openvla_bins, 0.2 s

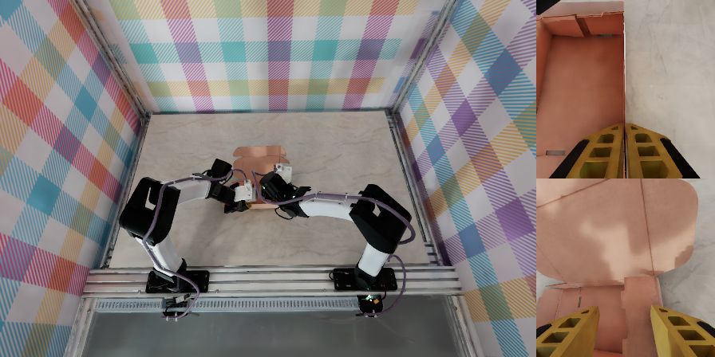R 20 27 1001, -21 -25 95, 97 10 24, 45. L -74 100 1020, 65 38 65, 2 85 -52, 1. Camera 963, -1 -50 -86

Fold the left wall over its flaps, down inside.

134 129 131 127 149 115 119 129 128 127 126 127 129 0
